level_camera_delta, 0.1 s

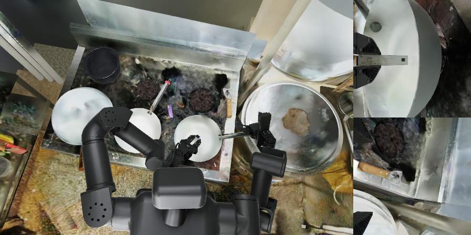R 356 1150 418, -17 56 81, 98 1 20, 108. L 104 1225 304, 44 71 55, -79 1 61, 20. Camera 1327, 0 95 33, 100 0 0

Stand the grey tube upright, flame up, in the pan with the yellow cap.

L502504502501501501488
